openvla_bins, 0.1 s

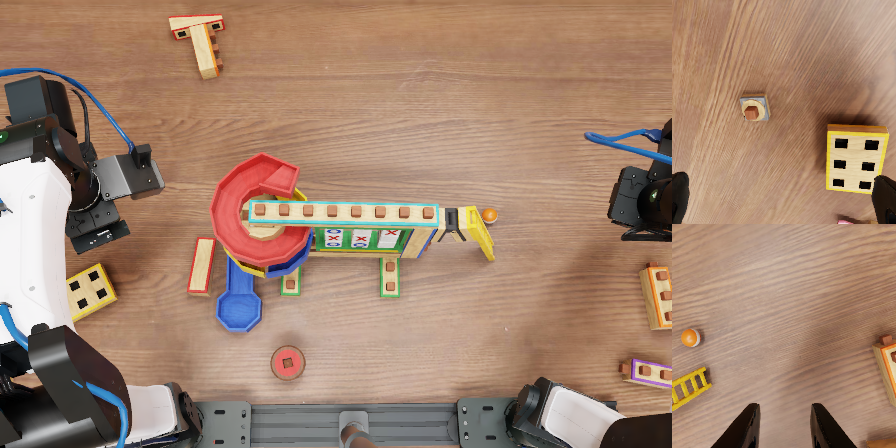R 383 -22 740, 8 3 100, 95 30 -8, 25. L -333 -23 784, -18 19 97, 42 90 -10, 87. Camera 910, 2 -31 -95

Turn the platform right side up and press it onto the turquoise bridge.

128 128 128 128 128 128 69 124 133 130 125 127 127 240
